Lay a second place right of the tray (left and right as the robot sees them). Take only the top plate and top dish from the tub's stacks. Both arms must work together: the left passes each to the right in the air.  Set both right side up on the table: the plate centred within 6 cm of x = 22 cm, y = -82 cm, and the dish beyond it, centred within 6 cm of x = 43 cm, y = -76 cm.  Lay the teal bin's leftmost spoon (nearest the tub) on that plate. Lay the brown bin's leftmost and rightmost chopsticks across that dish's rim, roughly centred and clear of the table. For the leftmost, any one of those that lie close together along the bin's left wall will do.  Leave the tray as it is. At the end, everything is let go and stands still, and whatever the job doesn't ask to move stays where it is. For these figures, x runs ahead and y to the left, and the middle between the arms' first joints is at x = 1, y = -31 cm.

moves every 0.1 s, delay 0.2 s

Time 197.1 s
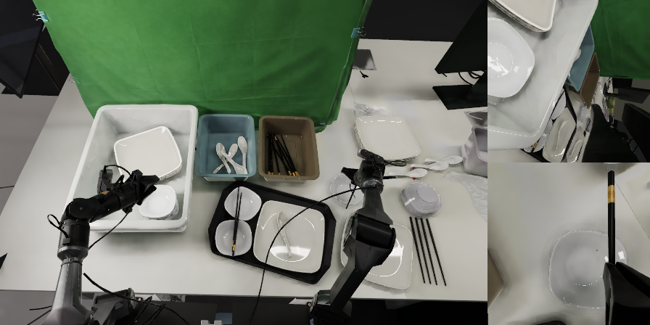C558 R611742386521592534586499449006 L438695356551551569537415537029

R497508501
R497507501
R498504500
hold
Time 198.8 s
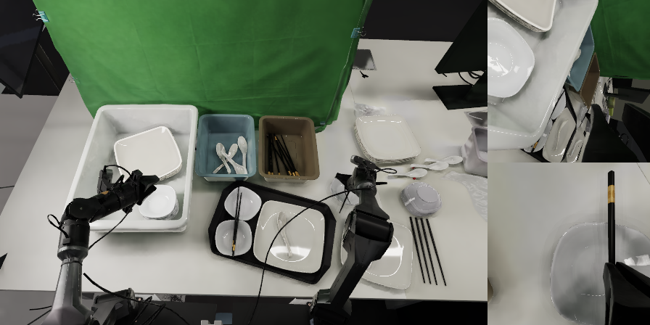C558 R608754387519592534586501449006 L438695356551551569537415537029

R500501500500500499508
hold
hold
hold
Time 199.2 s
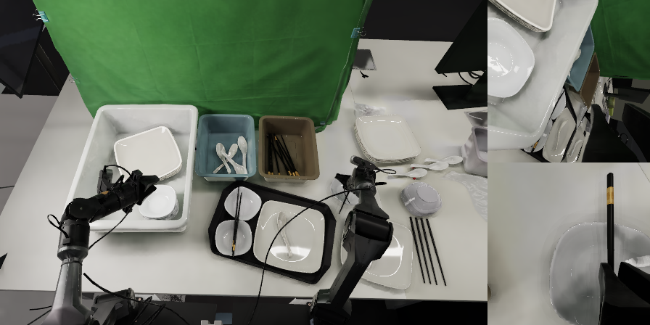C558 R608754387520592534586501449014 L438695356551551569537415537029

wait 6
R500494500
R500488500
R500478499
R500469500
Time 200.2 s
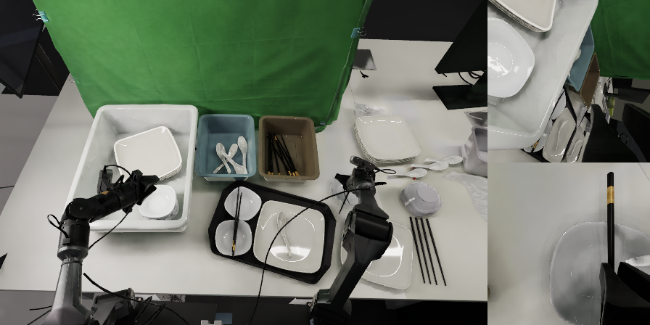C558 R608754387520592534586500449014 L438695356551551569537415537029

R499453499
R497442498
R496444496
R495450494
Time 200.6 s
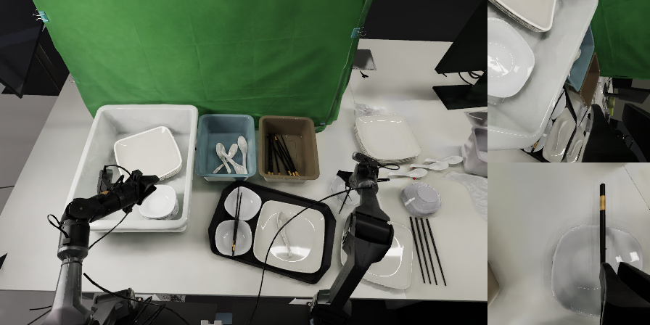C558 R609744386521592533586499449014 L438695356551551569537415537029

R495468495
R496482497
R497490499
R497492500
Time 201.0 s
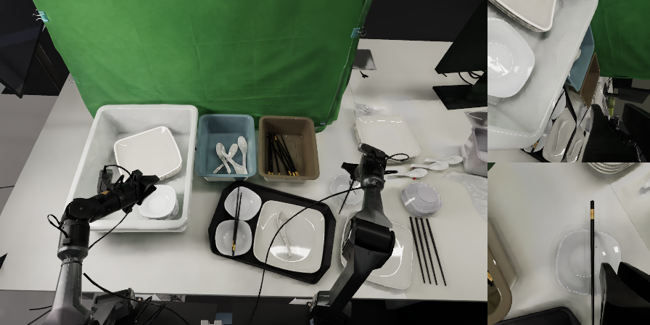C558 R608733385521592533586499448014 L438695356551551569537415537029

R497491500
R497491500
R498492500
R499495500
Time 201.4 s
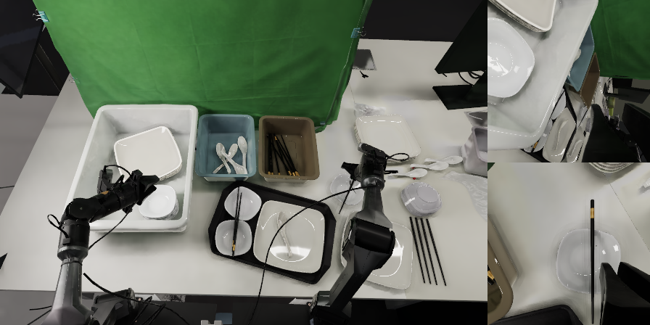C558 R608733385520592533586499449014 L438695356551551569537415537029

R499497500
hold
hold
hold
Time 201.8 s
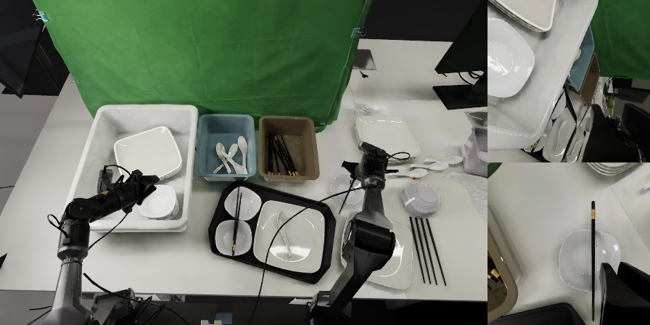C558 R607731385520592534586500449014 L438695356551551569537415537029

hold
R495488504
R489476507
R473472517500497504500
R459476524500494507500
R448493530500490512500
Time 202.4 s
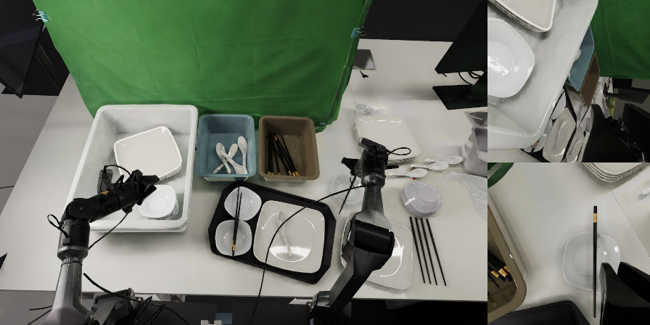C558 R604724388520591536587501450014 L438695356551551569537415537029

R441510533499488515500
R439518532498485516500
R438519531499484516500
R436516528500483516500
